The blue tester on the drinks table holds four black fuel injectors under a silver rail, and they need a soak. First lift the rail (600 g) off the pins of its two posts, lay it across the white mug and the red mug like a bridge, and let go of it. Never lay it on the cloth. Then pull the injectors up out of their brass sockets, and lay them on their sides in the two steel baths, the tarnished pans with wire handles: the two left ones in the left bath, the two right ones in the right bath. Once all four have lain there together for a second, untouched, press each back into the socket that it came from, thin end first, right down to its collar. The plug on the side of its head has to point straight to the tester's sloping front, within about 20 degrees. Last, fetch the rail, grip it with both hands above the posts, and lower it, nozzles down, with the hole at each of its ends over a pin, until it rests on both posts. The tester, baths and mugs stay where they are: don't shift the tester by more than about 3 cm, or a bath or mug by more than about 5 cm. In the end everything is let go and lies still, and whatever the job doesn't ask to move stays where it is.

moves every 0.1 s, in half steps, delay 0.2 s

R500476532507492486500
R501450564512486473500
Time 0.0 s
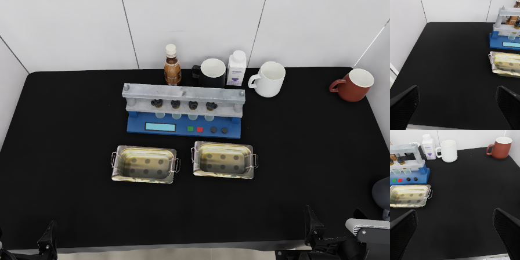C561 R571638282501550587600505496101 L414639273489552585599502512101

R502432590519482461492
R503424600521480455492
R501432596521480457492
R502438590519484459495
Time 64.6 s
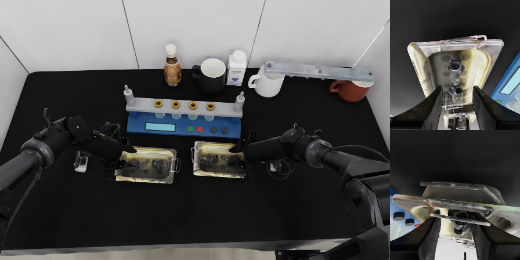C561 R527683329442579518487513402038 L457671322543590510500489599038

R500510494496500502461
R498506496496500502461
R498502498498500500473
R498502498498498500473
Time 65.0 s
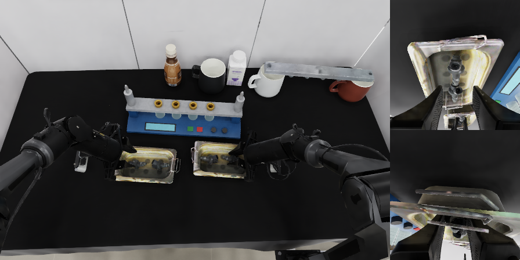C561 R527684329442579517487512402027 L457671322543590510500489599038

R498502498498498500473
hold
hold
hold
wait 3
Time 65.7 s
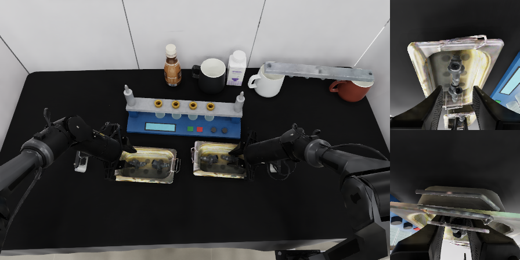C561 R527684329442579517487511402027 L457671322543590510500489599038

R500488498
R500476498500502496490
R500456496499502490490
R500434496499502482490
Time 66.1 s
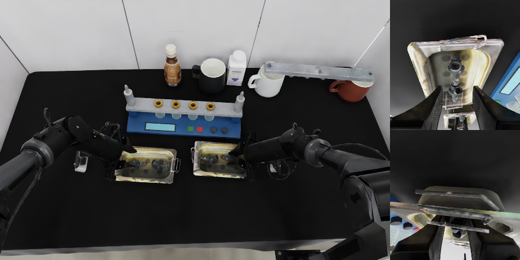C561 R527684328442580516487510401027 L457671322543590510500489599038

R498428504519496485490
R498436506535490490490
R495444510547484493490
R495450514553484494490
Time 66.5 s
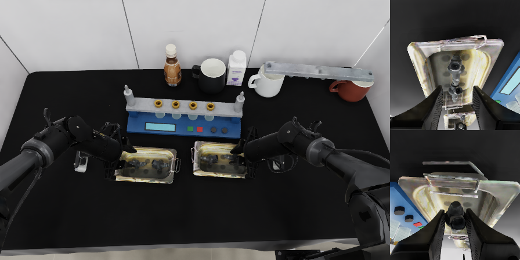C561 R528678327449584516489512401027 L457671322543590510500489599038

R495448518555484494490
R493448520555484492490
R493446520553484490490
R493446520553482490490
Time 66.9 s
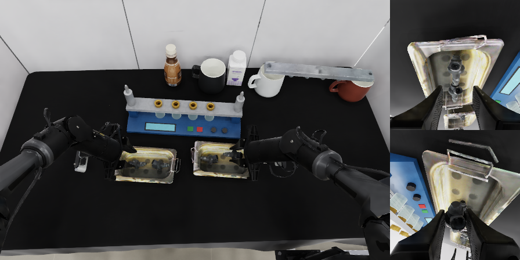C561 R527672328450581530500535406027 L457671322543590510500489599038

R490446521553482488490
R490446523553484486490
R490444525551484484490
R490444525551486484490
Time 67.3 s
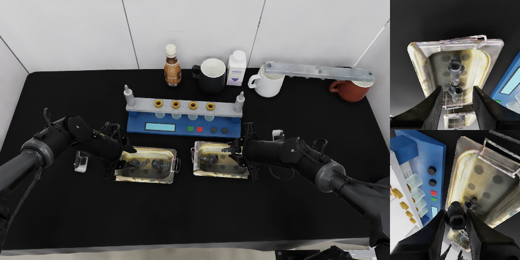C561 R525666330451575544514557419027 L457671322543590510500489599038

R490442527551486482490
R490444527552486480490
R490444529550488477490
R490442529550488475490
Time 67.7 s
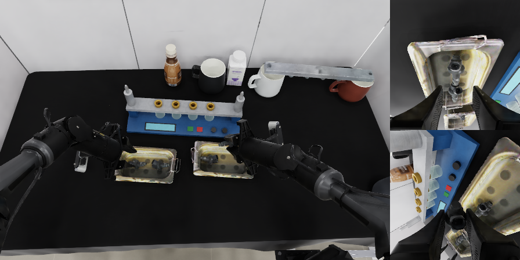C561 R523661334453568556528572437027 L457671322543590510500489599038

R490442531548490473490
R490442533548490471490
R487440537548492469490
R487444539544494467490
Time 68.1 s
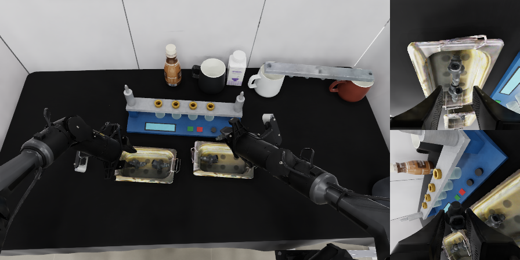C561 R520656337457560567544579457027 L457671322543590510500489599038

R489448541543496465490
R489452539541498463490
R489454539539500463490
R489454539537502463490
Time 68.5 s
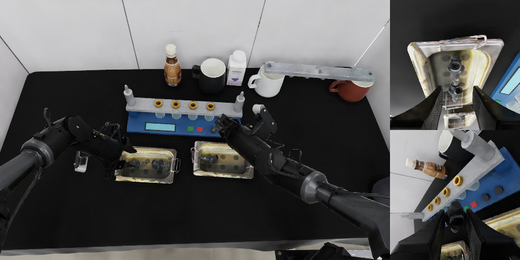C561 R517651343463552577561576477027 L457671322543590510500489599038

R491456539535504460490
R493458540533504458490
R495460538531506456490
R495462536529508456490
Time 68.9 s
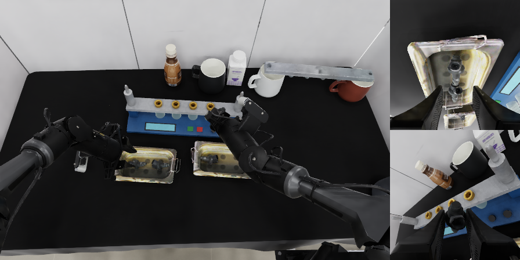C561 R514647348472546584577564491027 L457671322543590510500489599038

R497464536527510456490
R500466534525512456490
R502468534521514455490
R502470532519516453490
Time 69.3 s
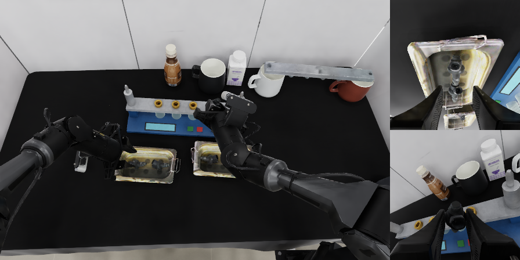C561 R512645354484540590590543497027 L457671322543590510500489599038

R504474530517518453490
R506476527515520453490
R510486529511520459490
R510494531509520465490
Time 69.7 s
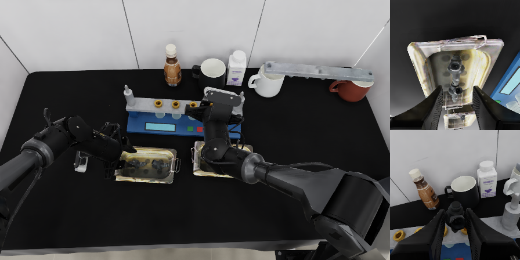C561 R511645360500534594598518494027 L457671322543590510500489599038

R510504523508514478490
R509506511507510488490
R510504505506506496490
R508496505506504498490
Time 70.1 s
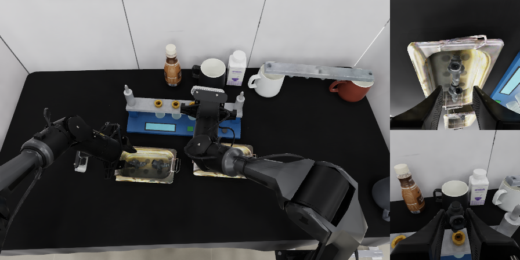C561 R511648365513531594599499487027 L457671322543590510500489599038

R508494503506504500490
R510496503506504500490
R510496503506504500490
R510496501506504500490
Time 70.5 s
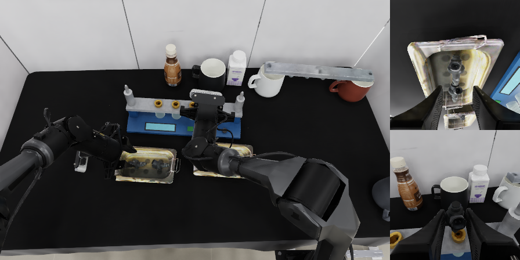C561 R511652365513531594599498486027 L457671322543590510500489599038

R510492501506504498490
R510488501506504498490
R512482501508504499490
R512480501508504501490
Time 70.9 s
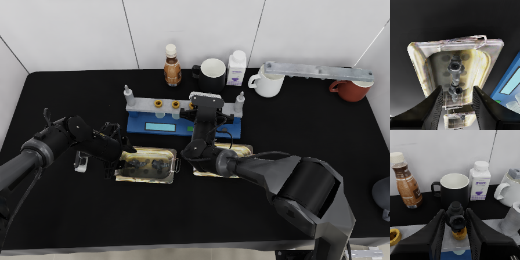C561 R510655365513531594599498486027 L457671322543590510500489599038

R512478501506504500490
R510478501506504500490
R510478499506504498490
R508480499
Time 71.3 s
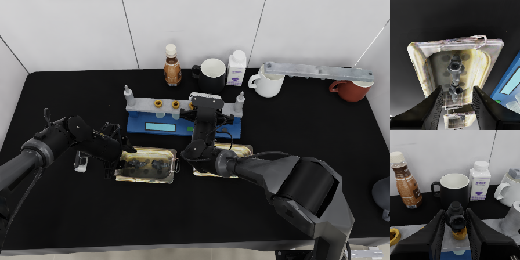C561 R511655365513531594599499486027 L457671322543590510500489599038

R506484500
R504488500
R502490500
R500492500
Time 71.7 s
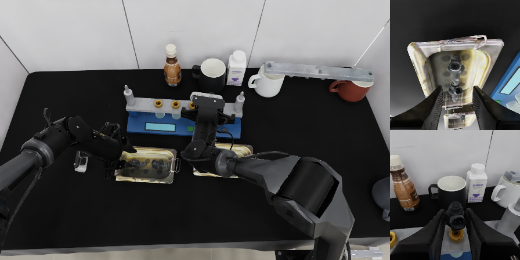C561 R512654365516529594599498484027 L457671322543590510500489599038

R500496500
hold
hold
hold
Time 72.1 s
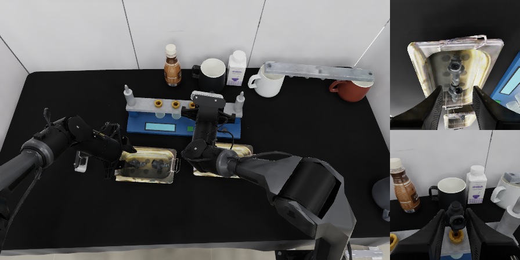C561 R512652365515528595599499484027 L457671322543590510500489599038

R502508500 L502514502500500496500
R504516502 L504530502501502492500
R504518502 L506544504501502488500
R502520502 L504556500499500486500
R504520504 L502554502499500486500
R504520504 L500550502499500488500
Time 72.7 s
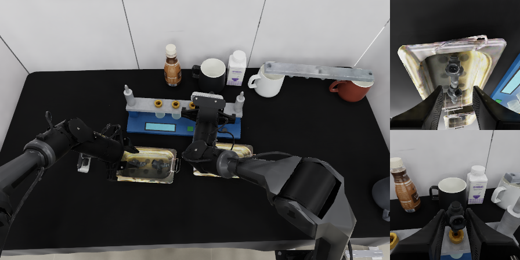C561 R512653365514528595599499485027 L458675322547587511502486599038

R504528502496500498490 L498538500499498490500
R504534502 L498530498498498494500
R502540500492500497490 L498522498
R502540500492502497490 L498518496
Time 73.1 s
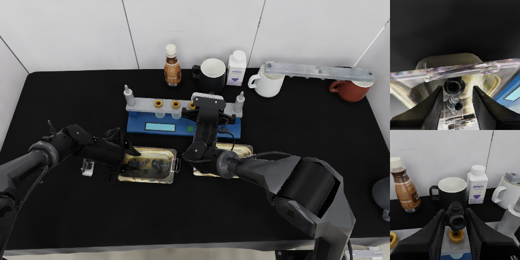C561 R512654365514527595599499486027 L458681323553584512501485599038

R502542498490500497490 L496514496
R502546498490500499490 L496514494
R502560496488500499490 L496512494
R502576494486500499490 L496512494494498498500
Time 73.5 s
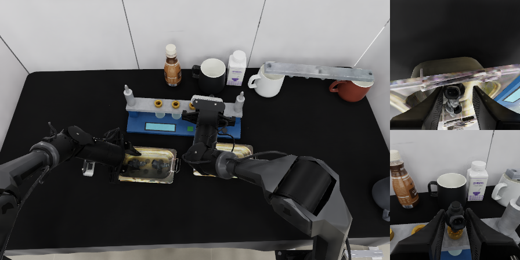C561 R512656365515528595599497486027 L458682324553584513501484599038

R503596490482500497490 L496510496496498498461
R505610484478500494490 L498506496498500498461
R507612480476500494490 L500502496498500500473
R510612477474500494490 L500502496498500500473
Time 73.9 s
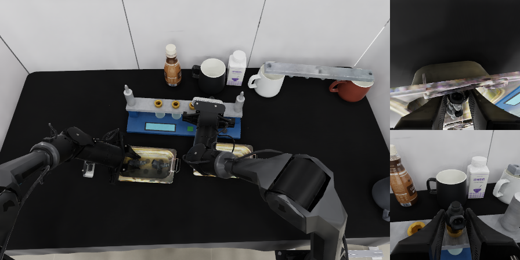C561 R512660366515529595599498485027 L458683324554583512500485599027

R510598477476500494490 L500502498498500500473
R508584478478500496490
R507566484484502497490
R505552486486502497490
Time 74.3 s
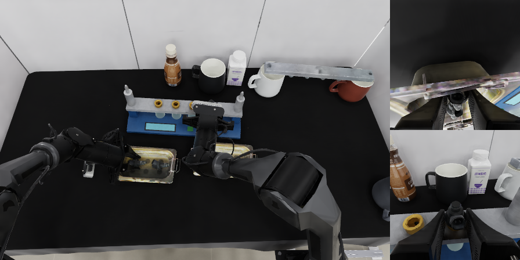C561 R512664366515529594599497486027 L458683324554583513500485599027

R505544488490502499490
R505540490490500497490
R505538490490502497490
R505534490492502497490
R505528492494502500490
R504522494
R504518494496502500490
R502512496
R502510496498502500490
R502510496
R502512496
R502512496
R502512496
R502512496
R502510496
R502510496
R502508496
R500504498500500500514 L498488498500500502490
R500500500500500500513 L498478496500500504490
R500500498500500500510 L498456496501498512490
L500432498505498518490
R499496484 L504426506523504514490
